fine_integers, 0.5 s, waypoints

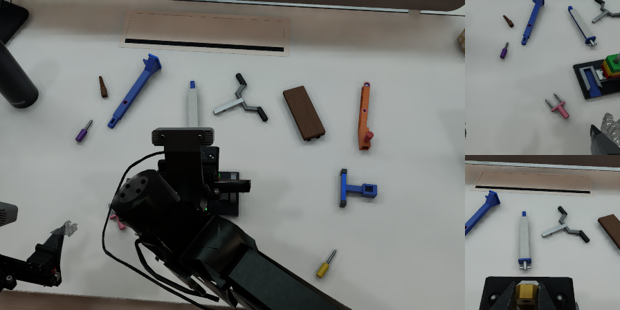R 411 70 201, 88 1 -47, 3 -100 2, 16. L 287 285 210, 80 -15 -58, -18 -98 0, 88. Camera 149 0 765, 42 2 -91, 5 -100 0
41133,7045,20051,26926,519,16111,1601,28688,28480,21009,27017,-2452,14014,8844

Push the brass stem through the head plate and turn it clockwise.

41226,7212,18691,27030,716,15879,0,28659,28477,20987,27028,-2452,13992,8914
